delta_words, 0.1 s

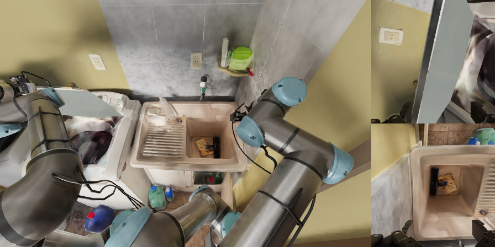R 249 500 446, -2 89 47, -100 -4 3, 88. L -706 427 568, -22 64 74, 17 77 -62, 87. Camera 1354, -2 75 66, 100 2 0

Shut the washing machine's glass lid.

R open 1 L left 2 down 42 near 68 tipnear 2 tipright 1 open 1
